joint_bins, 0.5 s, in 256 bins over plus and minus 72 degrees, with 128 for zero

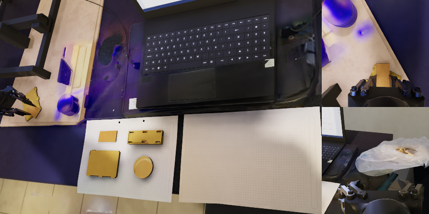R joints 44 -62 -106 138 40 -21 -18, 296 -342 177, 78 20 -59, 25 -97 1, 89. L joints 131 28 -32 -59 1 -34 19, 356 703 28, 2 6 -100, -89 45 1, 30. Camera 150 -208 716, 26 50 -83, 15 -87 -48

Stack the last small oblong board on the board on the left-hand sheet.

128 128 128 128 128 128 128 255 92 120 145 113 123 133 147 56
